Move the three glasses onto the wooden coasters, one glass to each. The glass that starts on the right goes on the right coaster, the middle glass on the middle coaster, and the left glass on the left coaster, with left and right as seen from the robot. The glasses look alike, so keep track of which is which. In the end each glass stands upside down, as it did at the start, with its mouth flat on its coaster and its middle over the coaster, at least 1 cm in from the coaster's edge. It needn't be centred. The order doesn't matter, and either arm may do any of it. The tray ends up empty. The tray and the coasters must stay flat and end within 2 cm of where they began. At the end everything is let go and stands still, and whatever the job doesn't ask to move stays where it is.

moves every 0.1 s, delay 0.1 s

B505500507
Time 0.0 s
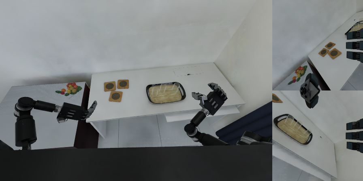C554 R619681374481575564402492480114e615643266 L391693354467532589594509532114e381642264 E500554

R498499502 B510500512
R498499502 B515499517
B518499518
R499499501 B519499521
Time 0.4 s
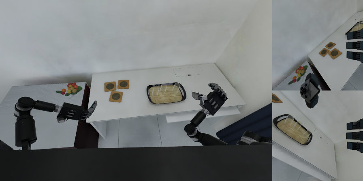C554 R619681374481575564402492480114e615643265 L391693354467532589594509532114e381642263 E500554

R499499501 B520499522
B520499523
B520499523
B520499523
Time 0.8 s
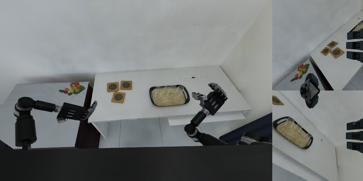C554 R619681374481575564402492480114e615643265 L391693354467532589594509532114e381642263 E500554

B519499523
B519499523
B519499523
B519499523
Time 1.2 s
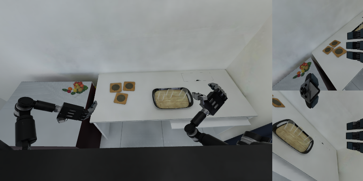C554 R619681374481575564402492480114e615643265 L391693354467532589594509532114e381642264 E500554

B520499523
B520499523
B520499523
B520500523
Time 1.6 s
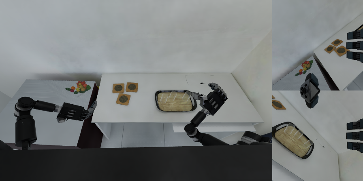C554 R619681374481575564402492480114e615643265 L391693354467532589594509532114e380642263 E500554

B519500522
B519500522
B519500523
B520500523
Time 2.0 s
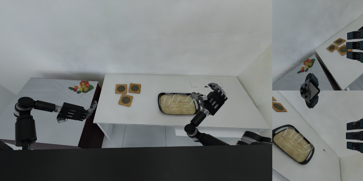C554 R619681374481575564402492480114e615643265 L391693354467532589594509532114e381642264 E500554

B520500523
B520500523
B520500523
B520500523
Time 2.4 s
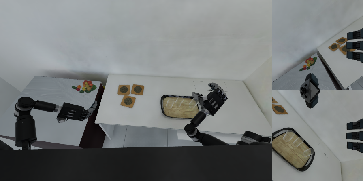C554 R619681374481575564402492480114e615643265 L391693354467532589594509532114e381642263 E500554

B519500523
B519500523
B519500523
B520500523
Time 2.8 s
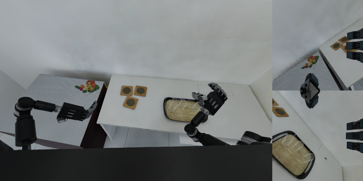C554 R619681374481575564402492480114e615643265 L391693354467532589594509532114e381642264 E500554

B520500522
B520500522
B520499522
B520499523
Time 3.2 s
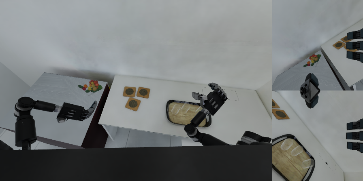C554 R619681374481575564402492480114e615643265 L391693354467532589594509532114e381642263 E500554

B520499523
B520500523
B520500523
B519500523
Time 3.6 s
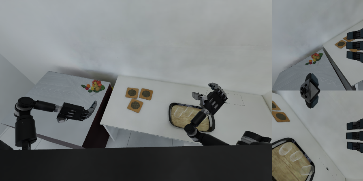C554 R619681374481575564402492480114e615643265 L391693354467532589594509532114e381642263 E500554

B519500523
B519500523
B520500523
B520500523
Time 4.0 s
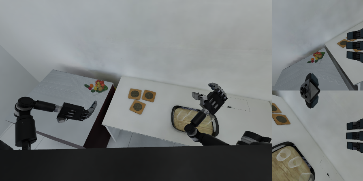C554 R619681374481575564402492480114e615643265 L391693354467532589594509532114e381642264 E500554

B520499522
B520499522
B520499522
B520500523
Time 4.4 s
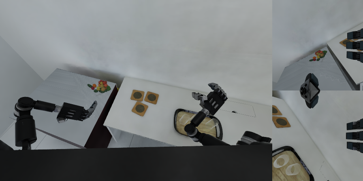C554 R619681374481575564402492480114e615643265 L391693354467532589594509532114e380642263 E500554

B520500523
B520500523
B519500523
B519499523
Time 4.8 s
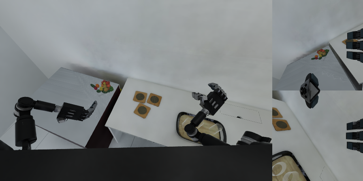C554 R619681374481575564402492480114e615643265 L391693354467532589594509532114e381642263 E500554

B519499523
B520499523
B520499523
B520500523
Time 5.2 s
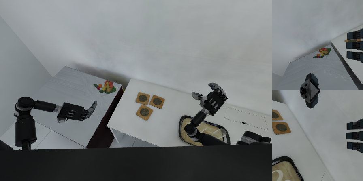C554 R619681374481575564402492480114e615643265 L391693354467532589594509532114e381642263 E500554

B520500523
B520500523
B520499522
B520499522
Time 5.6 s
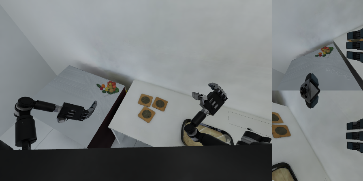C554 R619681374481575564402492480114e615643265 L391693354467532589594509532114e381642264 E500554

B520499523
B520499523
B520500523
B520500523
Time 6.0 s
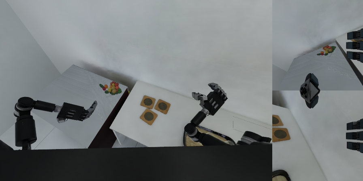C554 R619681374481575564402492480114e615643265 L391693354467532589594509532114e381642264 E500554

B519500523
B519499523
B519499523
B520499523
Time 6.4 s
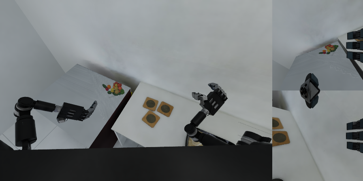C554 R619681374481575564402492480114e615643265 L391693354467532589594509532114e381642264 E500554

B520499523
B520499522
B520499522
B520499522
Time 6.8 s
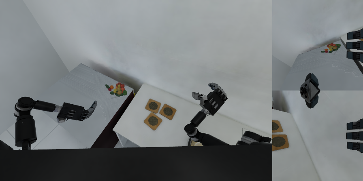C554 R619681374481575564402492480114e615643265 L391693354467532589594509532114e381642264 E500554

B520499523
B515500517
B510500512
B505500507
